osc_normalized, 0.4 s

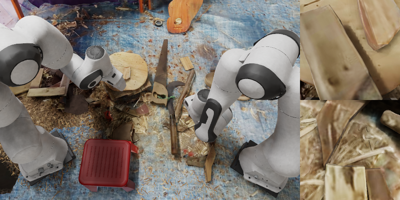R 201 -206 20, -1 -1 -100, 89 45 -1, 64. L 341 236 138, 12 -2 -99, -49 -87 -4, 45. Camera -234 14 1115, 45 1 -90, 5 -100 1

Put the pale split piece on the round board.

[0.001, 0.001, -0.012, 0.000, 0.000, 0.000, -0.63, -0.001, 0.000, 0.002, 0.000, 0.000, 0.000, -0.01]
